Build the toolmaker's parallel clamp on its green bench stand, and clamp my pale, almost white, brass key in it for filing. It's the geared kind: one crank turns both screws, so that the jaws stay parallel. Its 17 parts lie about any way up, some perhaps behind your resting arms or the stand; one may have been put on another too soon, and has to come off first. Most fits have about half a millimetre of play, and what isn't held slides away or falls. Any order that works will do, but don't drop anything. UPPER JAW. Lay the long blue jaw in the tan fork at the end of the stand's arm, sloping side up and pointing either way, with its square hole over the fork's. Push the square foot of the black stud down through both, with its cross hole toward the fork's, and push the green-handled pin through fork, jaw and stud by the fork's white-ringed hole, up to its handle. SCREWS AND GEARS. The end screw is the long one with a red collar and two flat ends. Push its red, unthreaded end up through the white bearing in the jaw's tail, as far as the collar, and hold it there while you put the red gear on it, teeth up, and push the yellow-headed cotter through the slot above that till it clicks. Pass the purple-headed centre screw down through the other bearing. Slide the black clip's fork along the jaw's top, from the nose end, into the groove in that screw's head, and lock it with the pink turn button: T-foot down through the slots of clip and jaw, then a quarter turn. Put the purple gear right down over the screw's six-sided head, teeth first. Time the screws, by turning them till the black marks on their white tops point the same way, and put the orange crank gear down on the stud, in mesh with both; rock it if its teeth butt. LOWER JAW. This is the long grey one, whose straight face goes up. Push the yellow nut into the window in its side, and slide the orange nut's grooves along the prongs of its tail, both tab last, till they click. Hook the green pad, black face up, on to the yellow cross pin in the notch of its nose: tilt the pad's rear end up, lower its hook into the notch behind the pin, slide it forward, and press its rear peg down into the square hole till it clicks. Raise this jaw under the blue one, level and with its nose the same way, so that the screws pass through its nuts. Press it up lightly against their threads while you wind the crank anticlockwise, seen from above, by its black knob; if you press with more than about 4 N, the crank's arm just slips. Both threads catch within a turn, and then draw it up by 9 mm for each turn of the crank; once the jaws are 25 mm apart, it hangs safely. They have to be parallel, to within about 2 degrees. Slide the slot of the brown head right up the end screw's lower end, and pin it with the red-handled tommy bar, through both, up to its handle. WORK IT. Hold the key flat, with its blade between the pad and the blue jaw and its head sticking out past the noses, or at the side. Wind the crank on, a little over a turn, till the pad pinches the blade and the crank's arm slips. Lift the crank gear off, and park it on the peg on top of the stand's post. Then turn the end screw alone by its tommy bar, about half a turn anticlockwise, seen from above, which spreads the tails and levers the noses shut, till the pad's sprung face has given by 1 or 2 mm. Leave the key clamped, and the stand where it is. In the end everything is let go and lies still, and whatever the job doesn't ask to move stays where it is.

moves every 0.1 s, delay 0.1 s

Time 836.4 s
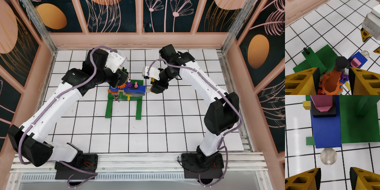C560 R516691369445584504510502599036 L482667373552564557575498434035

R510478478497522511500 L476520479493519510500
R506481488498524512500 L491524483493517508500
R505481494499525513500 L499519487494512505500
R506479498501525514500 L502514492495507502500
R507477500502526514500 L501511495495504501500
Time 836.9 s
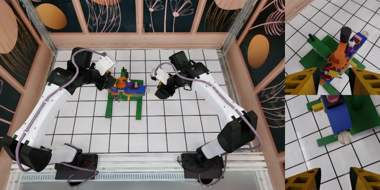C560 R521685360441579514536511593036 L474668368554569549565503424035

R509476502503526513500 L501511497496502501500
R511477504503527513500 L500510498496501501500
R508482506503520510500 L500509500496501501500
R508484506504519509500 L500509500496500501500
R507485507504518508500 L500506500
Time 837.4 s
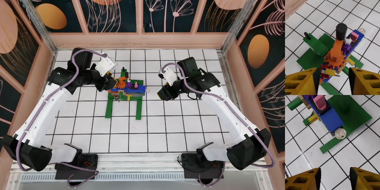C560 R524679358439573529559519578036 L474669367555570545563501422035

R507486505504517508500 L500502499
R507483505506516508500
R507484505506515508500
R507485505506515508500
R507485505506514508500
